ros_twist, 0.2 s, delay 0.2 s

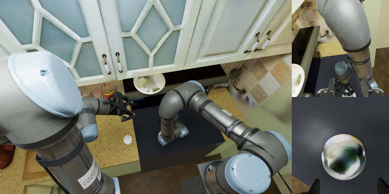R 465 -271 168, -1 2 -100, 58 -81 -2, 88. L 403 -4 806, 8 -81 -58, -99 2 -16, 45. Camera -2 26 1561, 52 -11 -85, -20 -98 0

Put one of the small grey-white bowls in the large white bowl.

right_twist: {linear: {x: 0.001, y: 0.000, z: 0.003}, angular: {x: 0.00, y: 0.00, z: 0.00}}
right_gripper: {position: 0.088}
left_twist: {linear: {x: 0.000, y: 0.000, z: 0.000}, angular: {x: 0.00, y: 0.00, z: 0.00}}
left_gripper: {position: 0.045}
